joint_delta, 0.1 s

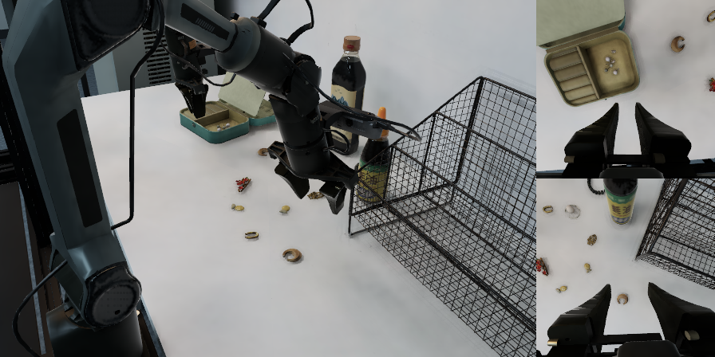R joints 14 91 -53 -1 36 -7, 337 -211 96, 32 8 -94, 35 -93 4, 58. L joints -15 93 -53 -4 45 -10, 293 214 79, 12 -4 -99, -6 -100 3, 24. Camera -8 -715 507, 38 76 -53, 89 -45 0

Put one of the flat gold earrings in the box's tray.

R436487519502517513501 L437524472509516500507
